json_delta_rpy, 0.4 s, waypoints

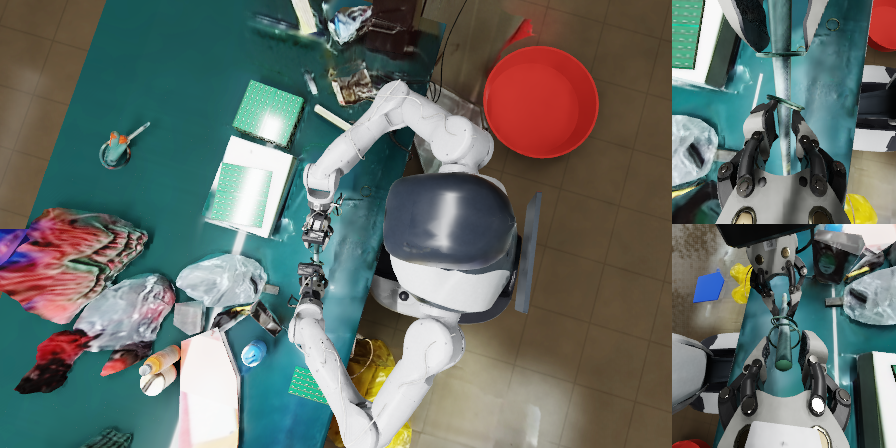R 334 66 205, -6 86 -50, 99 -2 -14, 42. L 327 135 162, 6 -74 -67, -100 -8 0, 17. Camera 263 71 1505, 2 -7 -100, -99 -17 0

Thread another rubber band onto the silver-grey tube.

{"right": {"position": {"x": -0.3, "y": 1.8, "z": -1.0}, "rotation": {"roll": 0.1, "pitch": 0.1, "yaw": 0.0}, "grip": 0.47}, "left": {"position": {"x": -0.1, "y": 0.3, "z": -0.2}, "grip": 0.00}}
